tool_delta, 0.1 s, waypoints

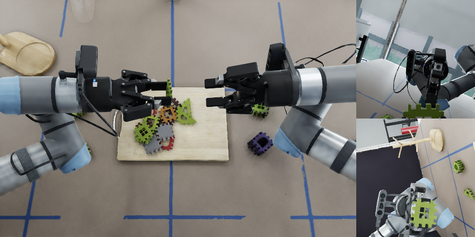R 70 525 252, -99 14 -1, 14 96 -23, 62. L -24 540 259, 98 17 10, 16 -37 -92, 47. Camera 815, 1 94 35, 100 -1 0

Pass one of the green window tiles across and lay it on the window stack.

R489485512516497504499 L524520500482514515487
